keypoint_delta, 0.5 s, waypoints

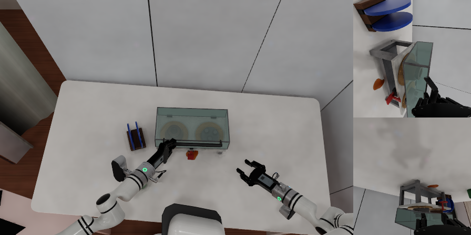R 258 1134 285, -64 42 64, -70 0 -71, 40. L -6 1079 356, 57 37 73, 2 -90 44, 17. Camera 1284, 1 92 39, 100 -1 0

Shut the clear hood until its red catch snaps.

R500500500503500504497500497 L500534483500486503501480512
